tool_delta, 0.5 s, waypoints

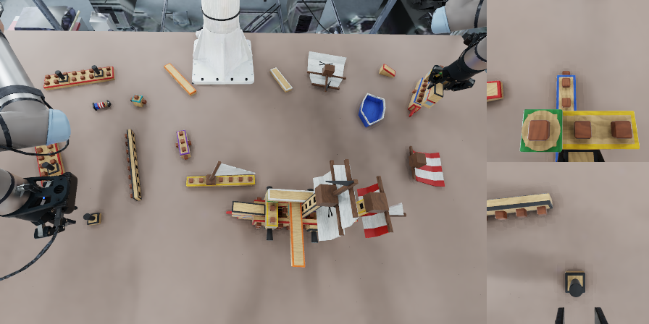R -430 613 118, 0 100 -1, 20 -1 -98, 35. L 763 613 611, 18 95 27, 85 -1 -53, 32. Camera 704, 4 91 42, 100 -5 0

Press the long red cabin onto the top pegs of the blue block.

R500500500500500500501 L501486505501499499468
